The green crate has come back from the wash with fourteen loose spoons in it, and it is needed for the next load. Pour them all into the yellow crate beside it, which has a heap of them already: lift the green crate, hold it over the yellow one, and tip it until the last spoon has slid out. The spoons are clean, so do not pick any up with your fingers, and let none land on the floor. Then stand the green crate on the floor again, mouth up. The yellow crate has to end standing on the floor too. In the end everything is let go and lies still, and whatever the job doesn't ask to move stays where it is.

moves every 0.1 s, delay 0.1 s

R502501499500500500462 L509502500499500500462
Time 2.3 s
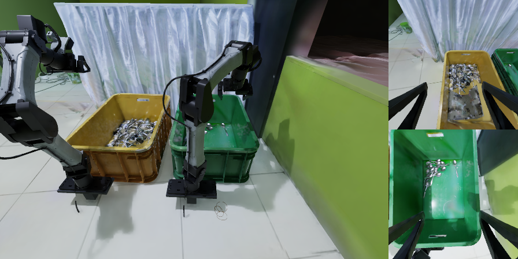C536 R541583429502588547600500495098 L373552435503554584600500497098

R505502498500500500462 L518505500498500500462
R509504496500500500480 L530508500496500500480
R512506495 L533511499496497500500
R514508495499499501500 L540513499495494500500
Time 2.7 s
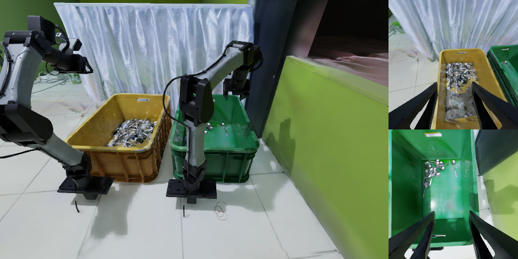C536 R544584428504588547600499493061 L384554436509557581599500489061

R515510496 L543517500493492499500
R517512496500497503500 L550520502492490500500
R518512495501497503500 L553524505490488500500
R518513494501496503500 L557525505490487500500
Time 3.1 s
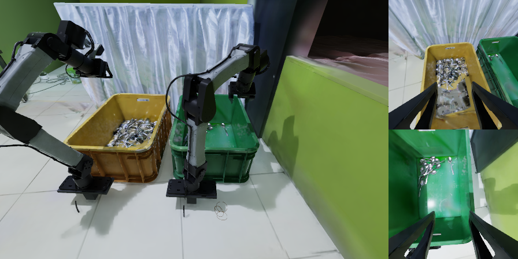C536 R550587425504589545600500492061 L407562435513566574599499483061

R517514495501496503500 L556523504491486500500
R517515496501496503500 L555523503492486499500
R517516496501496503500 L557525503491488499500
R517517496501496503500 L557529503490489499500
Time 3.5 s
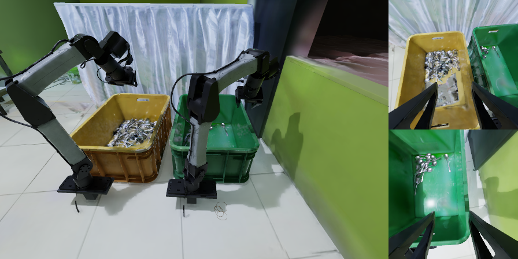C536 R557591422503590544600501492061 L431572435509575565599499487061

R517518495501496503500 L559532503488491499500
R516520495501496503500 L558538501487493499500
R516522496501496503500 L558542500485494499500
R514525497501496503500 L555550498482496499500
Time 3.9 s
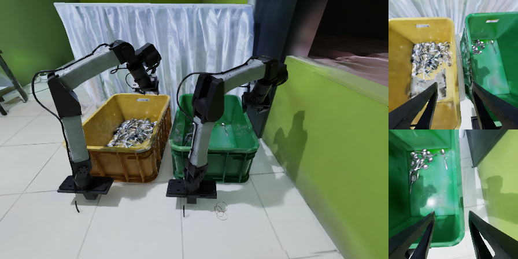C536 R564597419501590543600502492061 L453584437507583555600497492061

R514527498502496504500 L554556497479497499500
R511529499502496504500 L543562495478498500500
R509530500502497504500 L535564493477498500500
R504527501502497503500 L520557491479499500500
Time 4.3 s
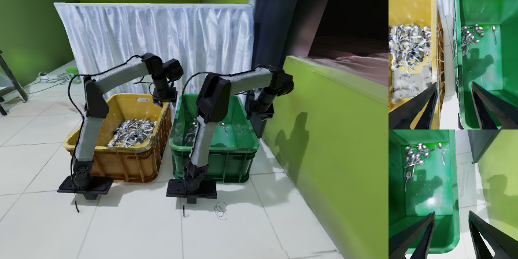C536 R569606417498591542600505494061 L469603437506593537600496494061

R502523503502497503500 L513548493482499498500
R500513504502498502500 L507529495488499498500
R500507504502498502500 L502518499493498499500
R498503503502498502500 L500509501496498500500
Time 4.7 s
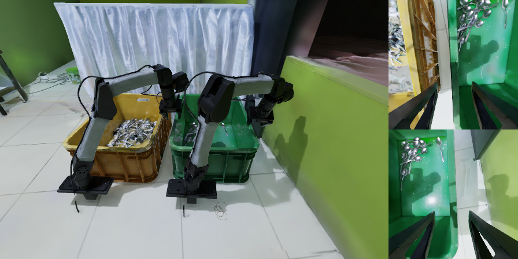C536 R570611417497591542600505495061 L473613434508597524600493494061

R497503502502498503500 L499508501
R496503502502498503500 L497508501498499502500
R495503502502499503500 L497508502498499502500
R495503501502499504500 L496508502498499502500
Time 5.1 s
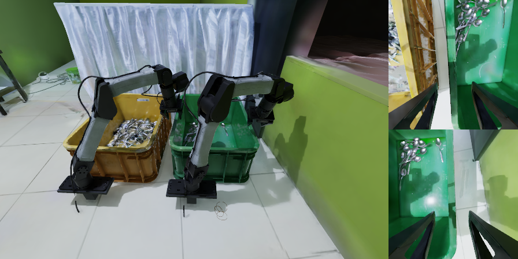C536 R570611418498591542600504495061 L473613434509597523599492494061

R495502501501499504500 L496508502498499503500
R495501501502499503500 L495508502498498503500
R495501501502499503500 L495508502498499503500
R495501501501499503500 L495508501498499503500
R495501501501499504500 L495508502498499503500
R495501501501499504500 L495508502499498503500
R495501501501499503500 L495508502499499503500
R495501501502499503500 L495508502499498503500
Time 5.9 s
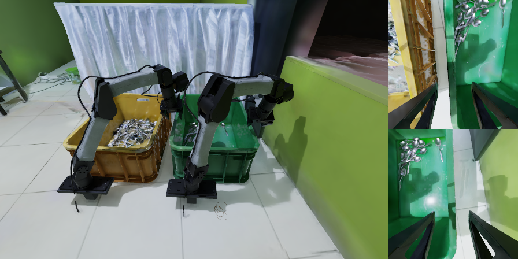C536 R570612418498591542600505495061 L474613434510597523599491494061

R495500501502499503500 L495507501499499503500
R495501501501499503500 L495507501499499503500
R495500501501499504500 L494507501499499503500
R495500501501499504500 L494507501499499503500
R495500501502499503500 L494506501499499503500
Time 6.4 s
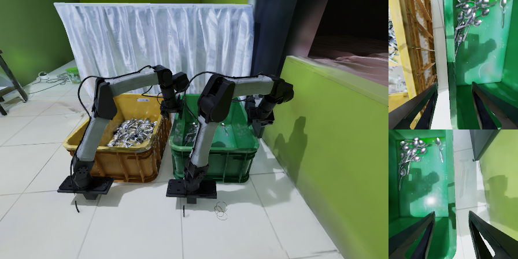C536 R570612418498591542600505495061 L474614434509597522599492494061

R496500502502499503500 L495504502499499503500
R496500502502499503500 L495503502499499503500
R495500501501499503500 L495503502499499503500
R495500501501499503500 L495503502499499503500
R495500501502499503500 L495504501499499503500
R495500501502499504500 L494504501499499503500
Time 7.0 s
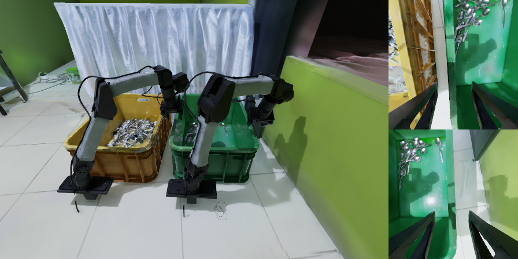C536 R570612418498591542600505495061 L474614434509597522599492494061

R495500501501499503500 L495504501499499503500
R494515505502498504500 L496519503499498503500
R493530509502498505500 L497534504499498503500
R493543513502497506470 L499548505499498503470
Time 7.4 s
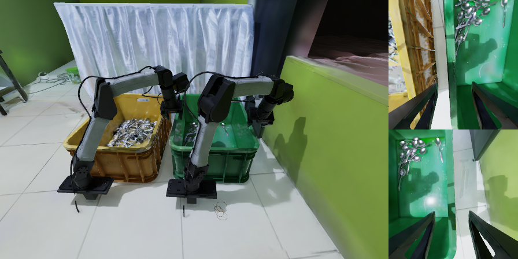C536 R570616418497591542600506495060 L473618434507597521600494494061

R495546515503498505470 L502548508501498500470
R498538517504497503484 L506534510503498497484
R498530516504498502500 L507525511503497496500
R500518514504499501500 L506514510503498496500
